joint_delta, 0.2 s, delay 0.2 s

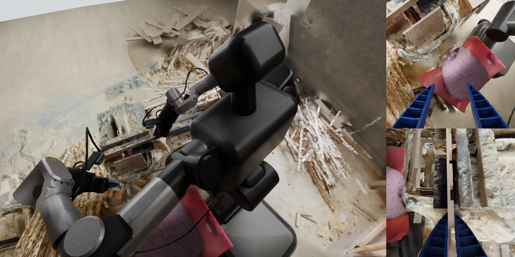R joints -72 -22 78 -81 118 -44 97, 378 151 79, 17 53 -83, 95 -32 -1, 9. L joints 37 95 34 -94 -62 -85 -26, 236 447 242, -3 -37 -93, -81 -53 24, 56. Camera -149 340 1017, 39 -35 -85, -67 -74 0

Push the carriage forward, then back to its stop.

R500500500500500500500491 L307445316510373523525501
